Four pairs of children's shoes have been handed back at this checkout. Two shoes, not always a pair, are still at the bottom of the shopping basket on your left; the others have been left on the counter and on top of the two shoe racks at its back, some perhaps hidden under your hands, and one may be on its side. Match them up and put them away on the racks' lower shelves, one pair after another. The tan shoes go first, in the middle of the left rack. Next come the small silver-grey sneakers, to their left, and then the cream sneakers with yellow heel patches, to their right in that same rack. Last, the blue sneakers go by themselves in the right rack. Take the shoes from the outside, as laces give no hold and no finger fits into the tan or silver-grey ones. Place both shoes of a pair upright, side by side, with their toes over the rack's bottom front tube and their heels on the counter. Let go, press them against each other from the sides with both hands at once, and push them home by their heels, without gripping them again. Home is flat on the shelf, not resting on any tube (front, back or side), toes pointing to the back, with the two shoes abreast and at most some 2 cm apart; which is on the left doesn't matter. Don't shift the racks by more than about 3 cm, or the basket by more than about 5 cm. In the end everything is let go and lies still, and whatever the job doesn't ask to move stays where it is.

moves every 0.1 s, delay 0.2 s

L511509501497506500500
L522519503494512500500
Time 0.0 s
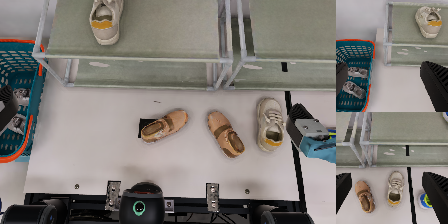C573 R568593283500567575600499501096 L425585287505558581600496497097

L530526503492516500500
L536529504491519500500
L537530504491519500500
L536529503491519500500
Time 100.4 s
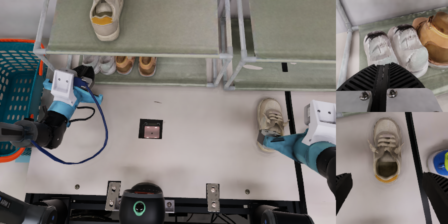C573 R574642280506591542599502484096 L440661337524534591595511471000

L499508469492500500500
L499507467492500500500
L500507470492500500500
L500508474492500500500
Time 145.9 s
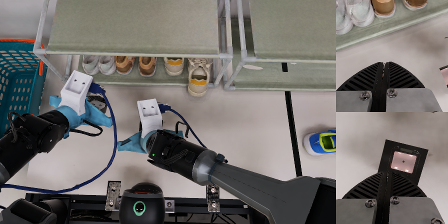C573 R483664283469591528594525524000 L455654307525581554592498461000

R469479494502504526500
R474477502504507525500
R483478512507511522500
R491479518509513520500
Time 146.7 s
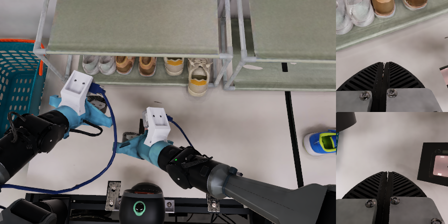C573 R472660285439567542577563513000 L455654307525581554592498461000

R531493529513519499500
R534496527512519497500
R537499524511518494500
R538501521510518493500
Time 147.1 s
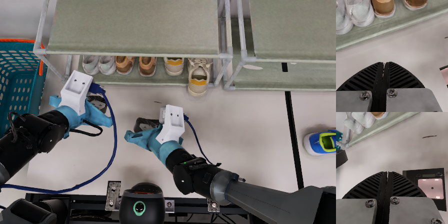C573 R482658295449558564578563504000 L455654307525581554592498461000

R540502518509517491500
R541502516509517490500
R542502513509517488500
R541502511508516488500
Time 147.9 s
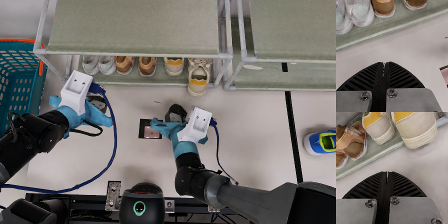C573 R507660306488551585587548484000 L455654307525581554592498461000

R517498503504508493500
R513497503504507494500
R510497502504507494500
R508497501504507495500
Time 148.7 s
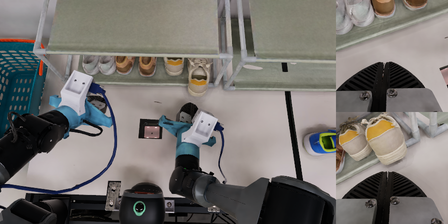C573 R517662307509545589589536473000 L455654307525581554592498461000

R501497500502502498500
R499496500
R498496500
R498496500
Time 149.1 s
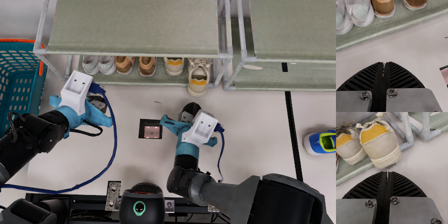C573 R519662308514543589589534470000 L455654307525581554592498461000

R498496500
R499497499
hold
hold
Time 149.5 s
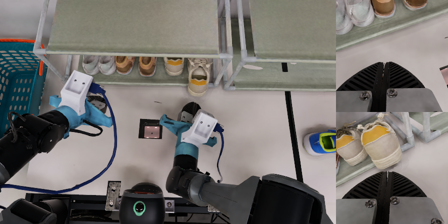C573 R519661308514542590589534470000 L455654307525581554592498461000

hold
hold
R500500507497501499500
R500501513494502498500
R500503518494502496500
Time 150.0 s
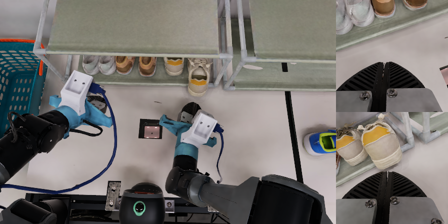C573 R519661308515542590589533470000 L455654307525581554592498461000

R501505518495501495500
R503505517496500493500
R506507517497499490500
R508507517497497489500
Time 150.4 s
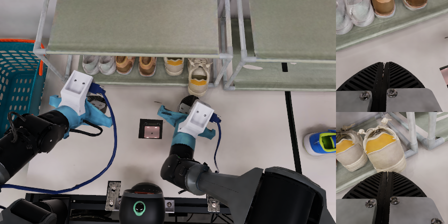C573 R519660313519544588590528467000 L455654307525581554592498461000

R508506516497496490500
R506505515497495492500
R504505513497495495500
R503504511498495497500
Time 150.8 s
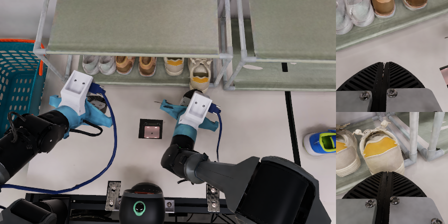C573 R523662318523544587593516467000 L455654307525581554592498461000

R502504509498495498500
R503504508498496498500
R505505507498496498500
R505505507498496498500
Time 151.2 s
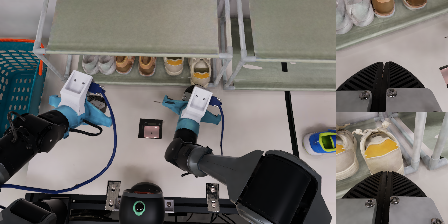C573 R524662322521544587595512471000 L455654307525581554592498461000

R503505504498497498500
R502505502498498499500
R501505500
R501505500
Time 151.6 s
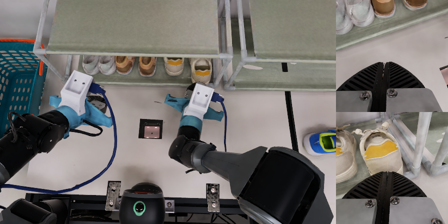C573 R525662324520544588596510473000 L455654307525581554592498461000

R501505499
R501505499
R500504499
R500502500
hold
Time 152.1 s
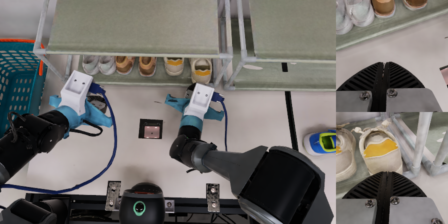C573 R525663324520544587596510474000 L455654307525581554592498461000

hold
hold
R500500501500494499500
R501500503500489498500
R501500507500488497500
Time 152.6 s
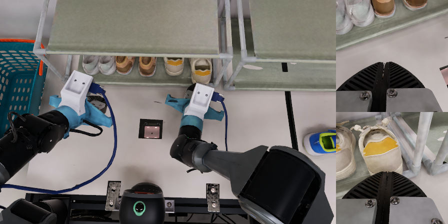C573 R525663324519545587596509475000 L455654307525581554592498461000

R500497511500490496500
R501497516501493495500
R502497519502494494500
R503497522504495491500
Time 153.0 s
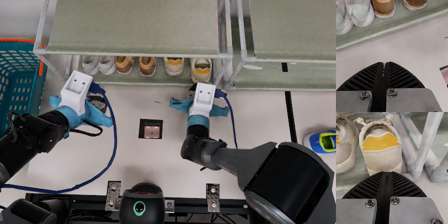C573 R527665326511546588599503487000 L455654307525581554592498461000

R503498525505495489500
R501496519505497492500
R500494512504499496500
R499491497504500499500
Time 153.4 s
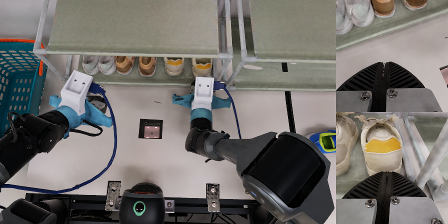C573 R528666331509545589600493493000 L455654307525581554592498461000

R498491486503501500500
R499491478503501501500
R499490476503501502500
R500492478502502502500
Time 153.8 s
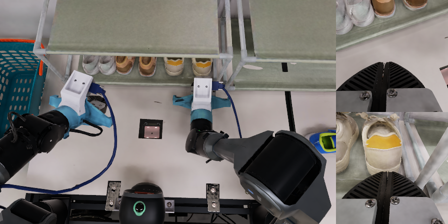C573 R528666330509543590599489495000 L455654307525581554592498461000

R501492482502502502500
R501491486503503502500
R502491489503502502500
R502491491503502502500
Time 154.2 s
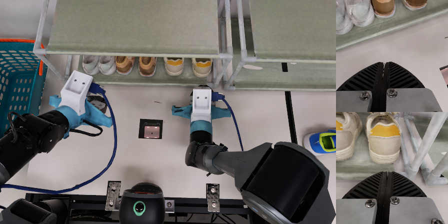C573 R528666323509544590599488496000 L455654307525581554592498461000

R501491492503502502500
R501491492503502502500
R501492492503502503500
R501492495503502503500
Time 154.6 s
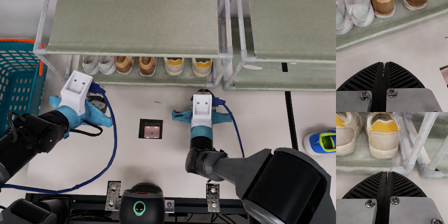C573 R528665319509543590599488496000 L455654307525581554592498461000

R501492498503502502500
R501492500503502502500
R501492500503502502500
R501492500503502502500
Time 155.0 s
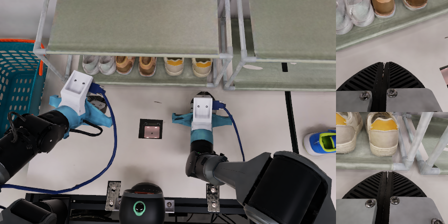C573 R528665317509543590599488495000 L455654307525581554592498461000

R501492500503502502500
R501494500502502502500
R500497500
R500498500
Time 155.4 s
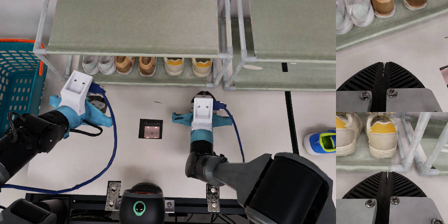C573 R528664317510542590599489494000 L455654307525581554592498461000

hold
hold
hold
hold
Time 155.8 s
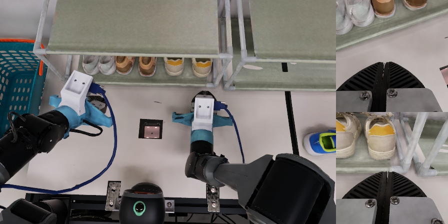C573 R528663317510541590599490493000 L455654307525581554592498461000

R510496498497498507540
R520493495493497514540
R525494490490496519540
R523497485488496520540
R518498482488496521540
R514498481488497521537
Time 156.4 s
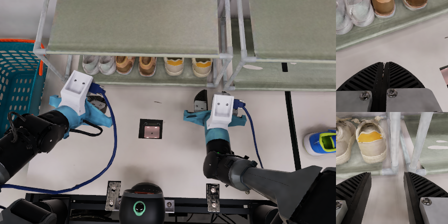C573 R535659316502547588600506494051 L455654307525581554592498461000

R512496481488498521521
R511495481488499521508
R514494482487502519500
R518494483485504517500
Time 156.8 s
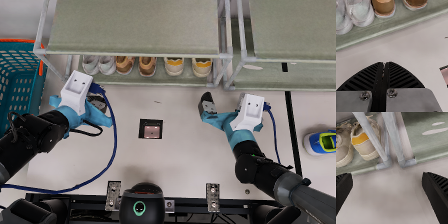C573 R541655310489554583595532492095 L455654307525581554592498461000

R525494484484507513500
R530494486484510510500
R535493488485513506500
R538494488485515503500
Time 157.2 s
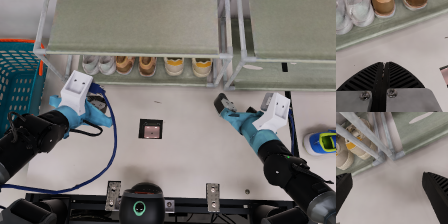C573 R548652306483562577585549479096 L455654307525581554592498461000

R542495488485517500500
R545496487485518498500
R545496486486519498500
R544495485487520498500
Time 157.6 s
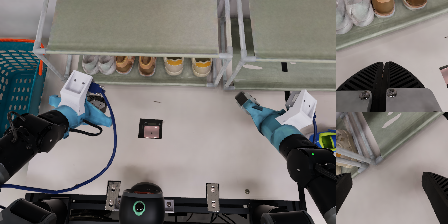C573 R560649302493572569577548458096 L455654307525581554592498461000

R544495484487521497500
R545495483487521497500
R544495481487521497500
R543496480486521497500
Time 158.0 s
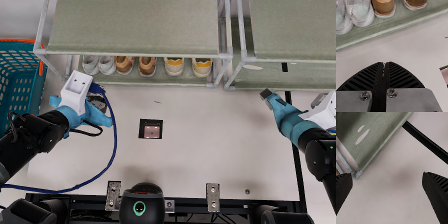C573 R574646299508580559565541436096 L455654307525581554592498461000

R541498478485522496500
R541499477485522496500
R539499476485523496500
R536499476485522496500
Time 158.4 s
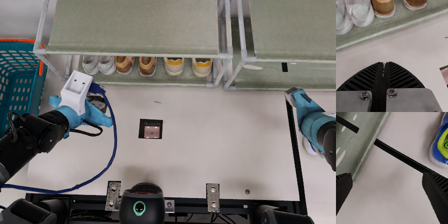C573 R587643294523586546549531418096 L455654307525581554592498461000

R526500481488515497500
R523501482489514497500
R521501483489513497500
R520501483489514497500
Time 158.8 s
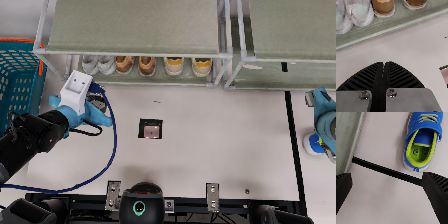C573 R596642288534589531531520407096 L455654307525581554592498461000

R516501485490511498500
R514501486491509498500
R513501487491508498500
R513501487491508498500
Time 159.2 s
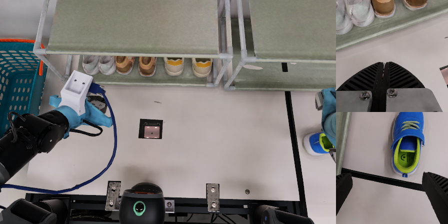C573 R601642285538590520520513403096 L455654307525581554592498461000

R513501487492508498500
R512501486492509498500
R512501487492509498500
R510501489492507498500
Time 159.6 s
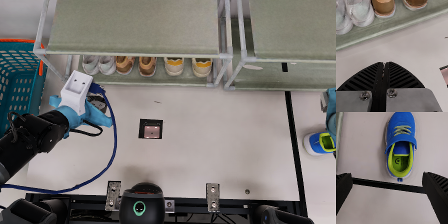C573 R603642284540590514514509401096 L455654307525581554592498461000

R508501490494504498500
R506501492495502499500
R505501493495502499500
R504501493495502499500
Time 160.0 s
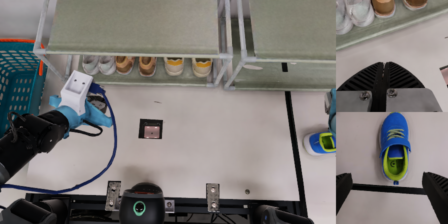C573 R605642283542590509509506401096 L455654307525581554592498461000

R504501493496502499500
R503501494497501499500
R502500496
R501501497
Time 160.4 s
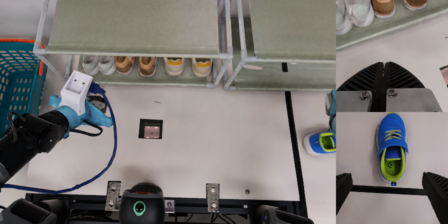C573 R606642282542590506508503400096 L455654307525581554592498461000

hold
hold
hold
R509509499499501500500
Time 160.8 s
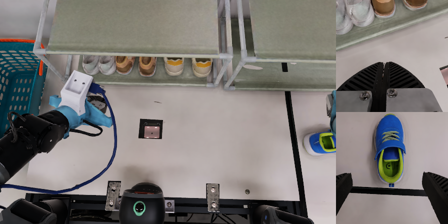C573 R606642281543590505508502400096 L455654307525581554592498461000

R518518499
R522526500500501500500
R521529504
R518531505
R516532506
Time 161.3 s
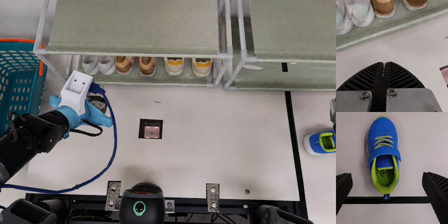C573 R612648279543591501503499400096 L455654307525581554592498461000

R514532506
R512531506
R511528506
R509525505
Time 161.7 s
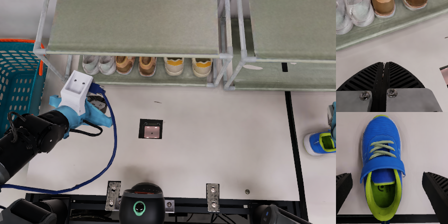C573 R617658279542591501505499400096 L455654307525581554592498461000

R506516505502499500460
R502508504502499500460
R500502504502500500460
R499501502501500500460
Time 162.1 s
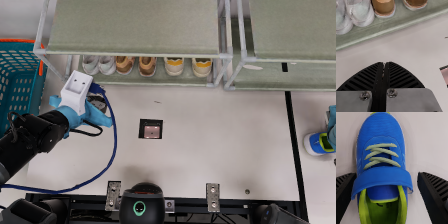C573 R620666279543590502505499400073 L455654307525581554592498461000

R499501501501500500460
R499502501501500500460
R499502501501500500460
R499490501
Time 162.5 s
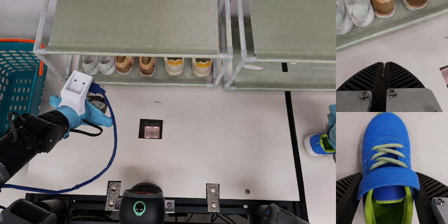C573 R620666280543590502505500400061 L455654307525581554592498461000

R499479500
R499469501
R500461502
R500470502
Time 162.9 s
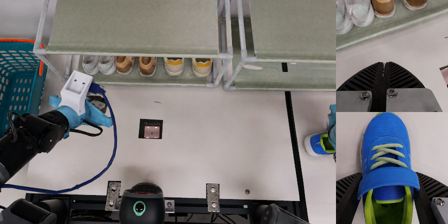C573 R620664280543590502505500400061 L455654307525581554592498461000

R500482502
R500490502
R500492502
R501492503
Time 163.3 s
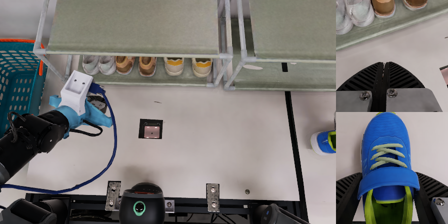C573 R620657280542591502505500400061 L455654307525581554592498461000

R501492503
R501493503
R500496502
R500498501
